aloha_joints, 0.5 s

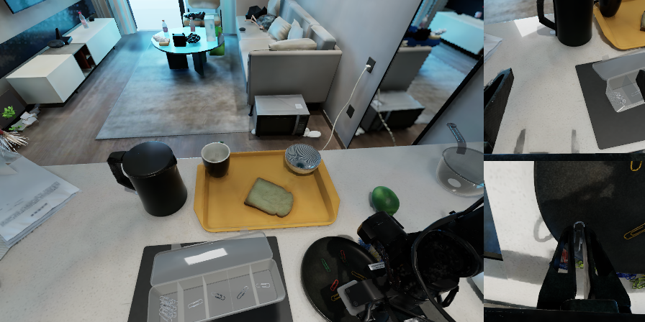R joints 20 115 -45 8 -6 -81, 251 -246 52, -7 -5 -100, 98 18 -8, 7. L joints 0 1 0 -4 -4 7, 148 322 285, 96 -7 -26, -10 -99 -8, 101. Camera 170 37 573, 68 -1 -74, 0 -100 0
[0.002, 0.023, 0.005, -0.067, -0.071, 0.119, 1.00, 0.352, 2.001, -0.787, 0.145, -0.112, -1.406, 0.07]

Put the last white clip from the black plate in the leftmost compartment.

[0.000, 0.019, 0.005, -0.057, -0.071, 0.119, 1.00, 0.421, 1.984, -0.846, 0.209, -0.103, -1.317, 0.00]
